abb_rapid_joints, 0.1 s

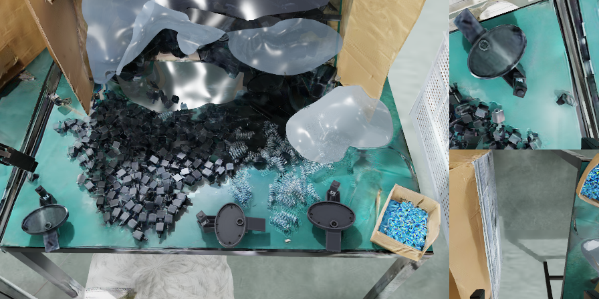R joints 44 -127 111 -96 -71 -41, 372 -542 411, 47 -1 -88, 2 100 0, 88. L joints 72 -106 133 -136 -89 1, 431 477 168, 30 -8 -95, 32 95 2, 88. Camera -1 -4 842, 56 7 -82, 4 -100 -5
T_ROB_R: MoveAbsJ [44.4,-126.7,111.2,-95.6,-71.2,-40.7], vmax, fine, tool0;
T_ROB_R: g_MoveTo 87.6;
T_ROB_L: MoveAbsJ [71.5,-105.5,133.5,-135.6,-89.2,0.6], vmax, fine, tool0;
T_ROB_L: g_MoveTo 87.6;

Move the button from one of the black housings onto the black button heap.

T_ROB_L: MoveAbsJ [71.3,-99.6,138.7,-143.7,-91.6,5.3], vmax, fine, tool0;
